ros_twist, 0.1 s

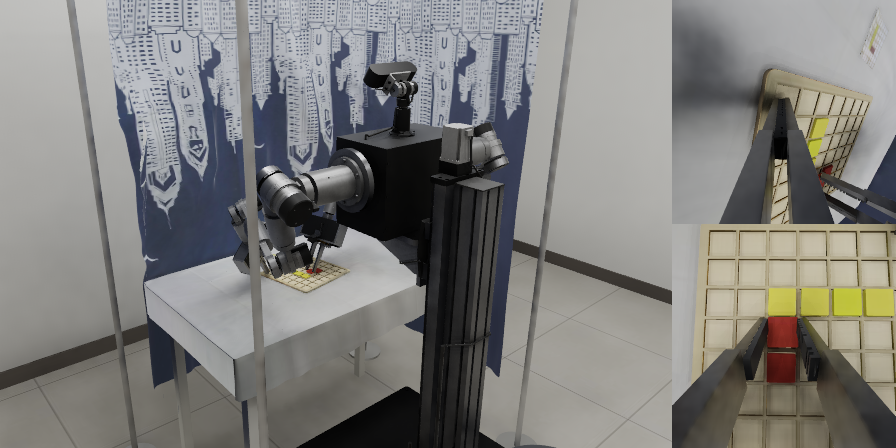R 425 -29 30, -9 48 -87, 99 16 -1, 24. L 519 89 21, 24 -50 -83, 34 -76 55, 0. Camera -1030 1086 856, 72 -61 -34, -64 -76 0

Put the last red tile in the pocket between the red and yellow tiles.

right_twist: {linear: {x: 0.001, y: 0.003, z: -0.014}, angular: {x: 0.04, y: -0.05, z: -0.04}}
right_gripper: {position: 0.012}
left_twist: {linear: {x: -0.008, y: 0.007, z: -0.019}, angular: {x: 0.10, y: 0.19, z: 0.00}}
left_gripper: {position: 0.000}
